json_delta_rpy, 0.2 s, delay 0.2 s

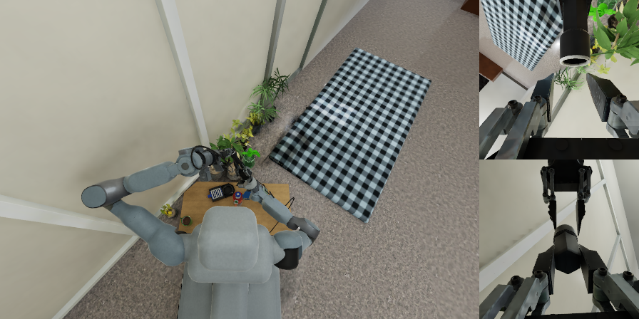R 422 -11 630, 37 42 83, -19 -84 51, 26. L 449 19 700, 57 -49 -66, 14 85 -51, 36. Camera -4 -20 1557, 42 -1 -91, 2 -100 2

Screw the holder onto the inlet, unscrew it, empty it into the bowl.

{"right": {"position": {"x": -21.9, "y": -13.7, "z": -35.9}, "rotation": {"roll": -13.9, "pitch": -4.2, "yaw": -2.4}, "grip": 0.00}, "left": {"position": {"x": -13.1, "y": 4.4, "z": -55.7}, "rotation": {"roll": -10.5, "pitch": 9.6, "yaw": 3.1}, "grip": 0.89}}
